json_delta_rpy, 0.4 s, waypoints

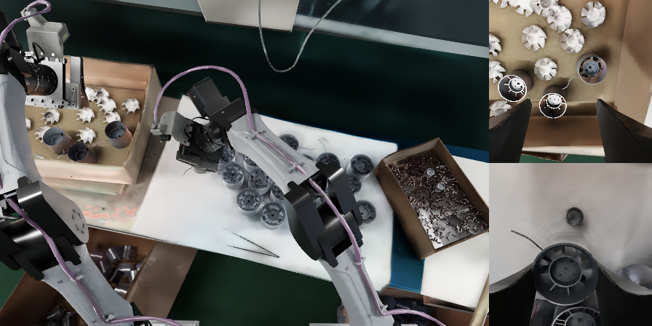R 406 139 35, 2 57 -82, 100 -7 -2, 54. L 468 404 191, 56 -6 -83, -9 -100 0, 66. Camera 49 25 814, 41 1 -91, 2 -100 0

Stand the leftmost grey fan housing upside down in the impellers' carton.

{"right": {"position": {"x": 3.8, "y": 3.1, "z": 15.1}, "rotation": {"roll": 0.9, "pitch": -1.0, "yaw": 0.4}, "grip": 0.41}, "left": {"position": {"x": -0.2, "y": -0.1, "z": 0.2}}}
